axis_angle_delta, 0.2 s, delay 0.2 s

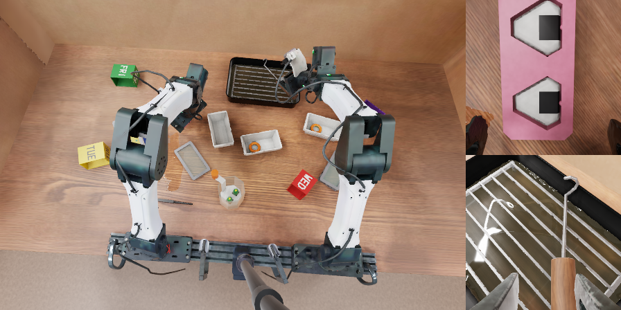R 575 -119 98, 56 49 -67, 66 -75 1, 39. L 434 220 45, 21 27 -94, 81 -58 1, 87. Camera -19 39 858, 37 1 -93, 6 -100 1

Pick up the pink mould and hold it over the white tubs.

right position: -0.1 0.0 -0.1; rotation: -0.14 0.99 -0.03 0.2; gripper: 4.0
left position: -0.4 0.4 -2.0; rotation: 0.37 0.93 0.00 1.2; gripper: 8.6
